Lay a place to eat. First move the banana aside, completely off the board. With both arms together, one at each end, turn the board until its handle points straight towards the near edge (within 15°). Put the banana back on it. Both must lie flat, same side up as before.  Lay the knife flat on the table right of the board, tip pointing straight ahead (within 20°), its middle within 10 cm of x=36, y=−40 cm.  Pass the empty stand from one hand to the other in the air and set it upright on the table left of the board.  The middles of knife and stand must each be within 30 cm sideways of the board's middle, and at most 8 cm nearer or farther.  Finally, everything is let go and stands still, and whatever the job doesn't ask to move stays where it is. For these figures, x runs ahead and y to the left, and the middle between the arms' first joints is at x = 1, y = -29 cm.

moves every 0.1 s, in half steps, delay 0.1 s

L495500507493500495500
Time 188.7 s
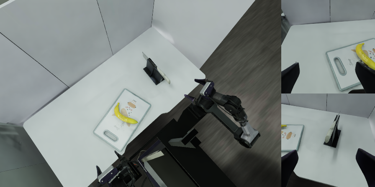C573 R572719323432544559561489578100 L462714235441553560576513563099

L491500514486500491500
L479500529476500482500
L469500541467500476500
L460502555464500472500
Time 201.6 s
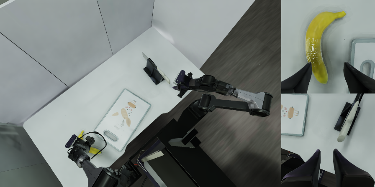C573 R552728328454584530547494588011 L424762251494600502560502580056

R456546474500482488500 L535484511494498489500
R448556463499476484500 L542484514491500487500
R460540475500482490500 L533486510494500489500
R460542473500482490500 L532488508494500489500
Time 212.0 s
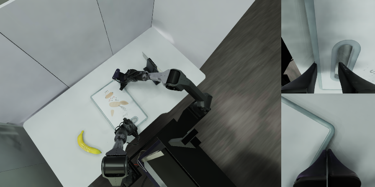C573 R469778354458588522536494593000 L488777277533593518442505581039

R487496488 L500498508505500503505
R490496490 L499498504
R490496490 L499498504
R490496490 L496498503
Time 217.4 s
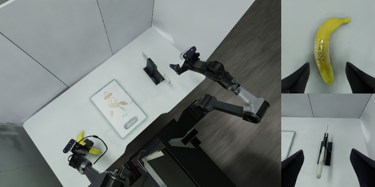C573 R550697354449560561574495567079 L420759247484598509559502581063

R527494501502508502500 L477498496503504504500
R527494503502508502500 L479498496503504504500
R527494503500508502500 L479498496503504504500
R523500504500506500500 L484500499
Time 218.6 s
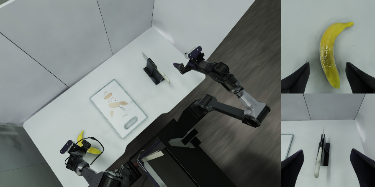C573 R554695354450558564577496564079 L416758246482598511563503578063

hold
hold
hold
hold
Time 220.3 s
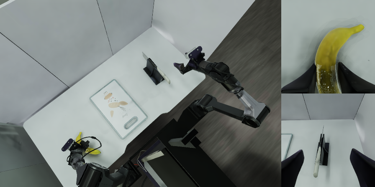C573 R555695354450558565577495564079 L410774248481597512563503578035

L510504500
L510480498
L510456498
L510436498
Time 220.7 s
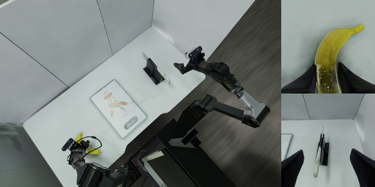C573 R555695354450558565577495564079 L411773249480597511563504578034

L504424499
L498442500
L496464501
L496482501
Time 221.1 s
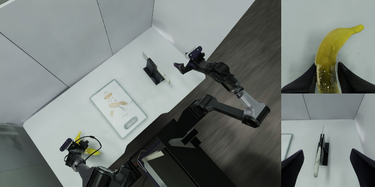C573 R555695354450558565577495564079 L412765248482598511563503577034

L496486501
L494486501
L494486501
L494488501
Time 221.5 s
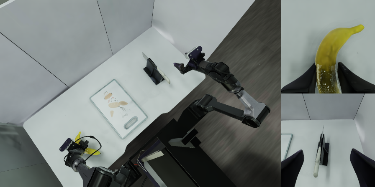C573 R555695354450558565577495564079 L412764248482598511563503577034

L496492501
hold
hold
hold
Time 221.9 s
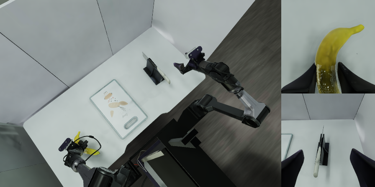C573 R555695354450558565577495564079 L412763248482598511563503577034

hold
L517502523499502496490
L534502548499504494490
L548504566499506494490
L551506572497506495490
L551506572497506495490
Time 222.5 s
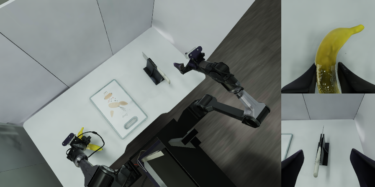C573 R555695354450558565577495564079 L417763256484598511566502575034

L537504554497504495490
L539508553497504495490
L544512557495504495490
L550514568495504495490
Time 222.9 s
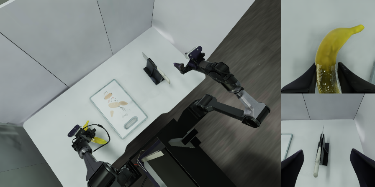C573 R555695354450558565577495564079 L424763267486598510568502573034

L539512551495502495490
L539510551
L544512557496502499490
L550512566
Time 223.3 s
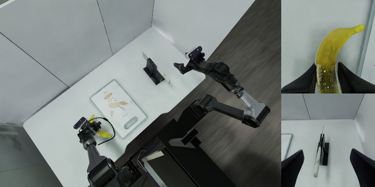C573 R555695354450558565577495564079 L430764276487599509569503572034

L539512551
L539512551
L542512557
L548512566498498500490
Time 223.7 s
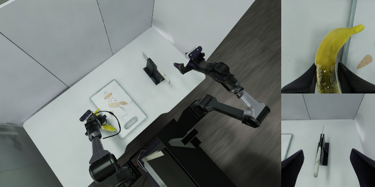C573 R555695354450558565577495564079 L437764286487599508570504571034

L539510551
L539510551498498502490
L541512555501496504490
L548512566501496504490
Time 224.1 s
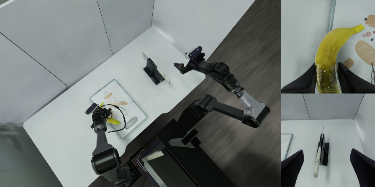C573 R555695354450558565577495564079 L444765297485599508569504572034

L537512552
L533514544500494502490
L530518539500494502490
L528520537500494502490
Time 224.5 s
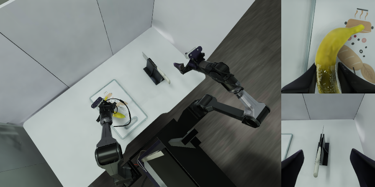C573 R555695354450558565577495564079 L450765306483598510568504574034

L525518532500496502490
L519516525
L513514516500498502490
L508518509
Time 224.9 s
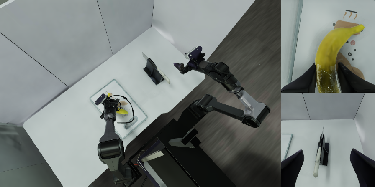C573 R555695354450558565577495564079 L453767311481598511566504575034

L505522503
L503526504
L503526505
L503526505
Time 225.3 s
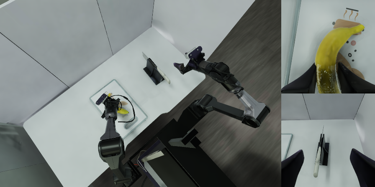C573 R555695354450558565577495564079 L454769312481598510565505576034

L505522505
L505518503500502500523
L504514501500502500523
L504512501500502500515
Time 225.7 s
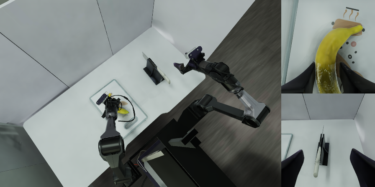C573 R555695354450558565577495564079 L454771312480598510564505576048

L504514501
L504514499
L504512499
L502508498
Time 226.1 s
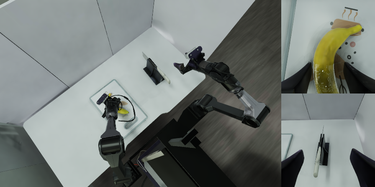C573 R555695354450558565577495564079 L454771313480597511565505576056

L501506496
L500502498
L500502498
hold
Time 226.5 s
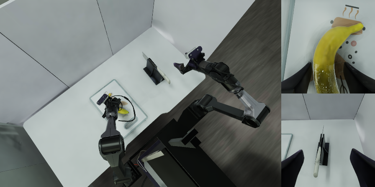C573 R555695354450558565577495564079 L454772312481598510565505576056

hold
L500484500
L500468500
L504442499502500500500
L509416502505500497500
L535420513517500493506
L559436521528502488507
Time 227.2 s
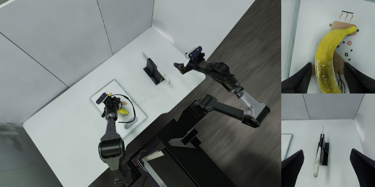C573 R555695354450558565577495564079 L455765313480597512566504575057

L579456527538502484500
L588466532541500482500
L564474526534498485500
L565472528533498483500
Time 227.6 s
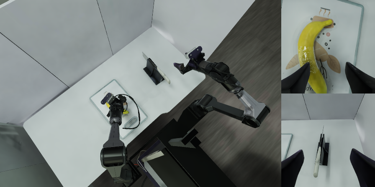C573 R555695354450558565577495564079 L466758316487595529567487573062

L569470529535498481500
L560472525529498482500
L565470528531498480500
L569468529534498477500
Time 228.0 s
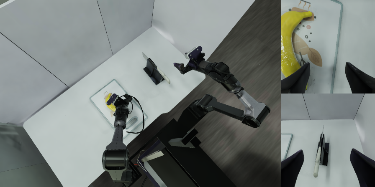C573 R555695354450558565577495564079 L476756319495590543566471569062

L558470525531498480500
L564468526530498478500
L571466529532498475500
L560468525528498478500
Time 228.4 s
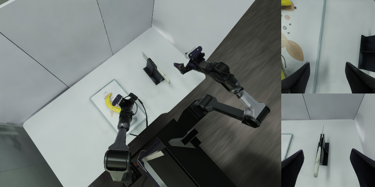C573 R555695354450558565577495564079 L486753323504583556562454563062

L562468526528498474500
L569470527529498472500
L560476523524498475500
L564476524524500475500
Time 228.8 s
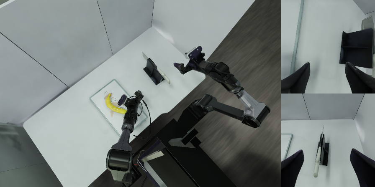C573 R555695354450558565577495564079 L497748326514572568555437555062

L567476528525500473500
L556478524522500475500
L560476523523500473500
L566474526524500469500
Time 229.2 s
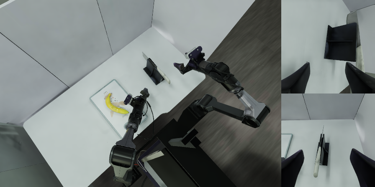C573 R555695354450558565577495564079 L507745330523561576547425546062

L555478522521500473500
L560476525523500471500
L561470529523500471500
L552470526521500473500
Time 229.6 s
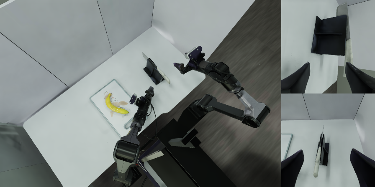C573 R555695354450558565577495564079 L517744332532549581537414537062

L546468526520500476500
L539470523520500476500
L537472521518500478500
L532474518517500480500
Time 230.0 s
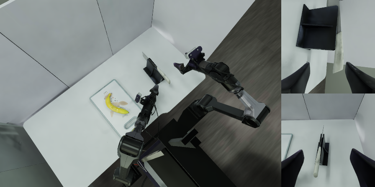C573 R555695354450558565577495564079 L525742335539537584526408528062

L526476517513498485500
L520478517512498487500
L515478515510498488500
L513480514510498488500
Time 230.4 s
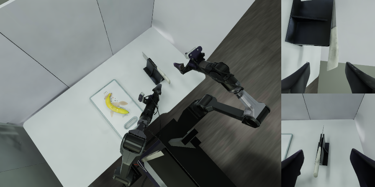C573 R555695354450558565577495564079 L530741336542529586520405523062

L513478514510498488500
L515480513510498490500
L509480513509498492500
L502482510507496495500
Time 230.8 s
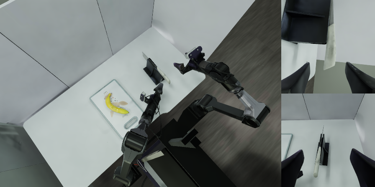C573 R555695354450558565577495564079 L532740337544525586516403520062

L498484509505496495500
L498486509504496497500
L498486509
L498486509
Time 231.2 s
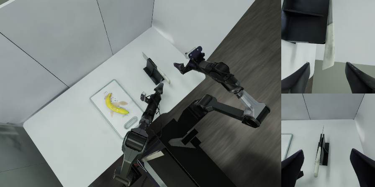C573 R555695354450558565577495564079 L533740337544523587514403519062

L497490507
L498494502
L500496502
hold
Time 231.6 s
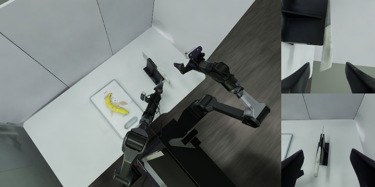C573 R555695354450558565577495564079 L532739338543522587513403518062

hold
hold
hold
L515504524509500496500
L530510549519500492500
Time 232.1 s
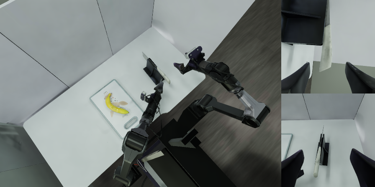C573 R555695354450558565577495564079 L533738339543522588513402517062

L528510548517500493500
L528510549517500493500
L530508557516500491500
L529504555515500493500
